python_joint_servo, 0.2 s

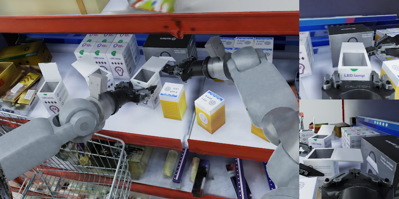R joints 6 74 -32 32 45 1 -55, 742 33 76, 34 88 -33, 93 -37 0, 0. L joints 14 -49 31 -97 -68 20 -28, 675 78 77, 85 -34 -41, -37 -93 0, 62. Camera -4 -195 704, 67 27 -69, 20 -96 -19
right.servo_j([0.100, 1.293, -0.566, 0.563, 0.780, 0.011, -0.958])
right.gripper.move(0.000)
left.servo_j([0.241, -0.847, 0.534, -1.689, -1.190, 0.357, -0.482])
left.gripper.move(0.062)

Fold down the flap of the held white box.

right.servo_j([0.100, 1.277, -0.557, 0.597, 0.792, 0.000, -0.943])
right.gripper.move(0.001)
left.servo_j([0.240, -0.848, 0.534, -1.687, -1.192, 0.360, -0.478])
left.gripper.move(0.056)
